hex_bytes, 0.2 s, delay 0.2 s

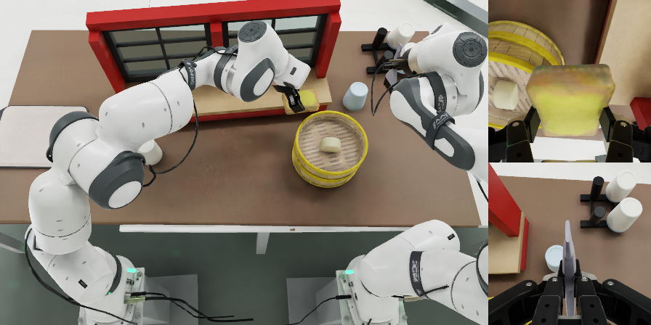R 425 859 706, -4 81 58, 100 1 6, 11. L 158 958 653, 42 90 6, -16 0 99, 63. Camera 1135, -1 91 42, 100 1 0

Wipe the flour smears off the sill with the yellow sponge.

800800800800800800FEEA1E6798798D38029A5BCE
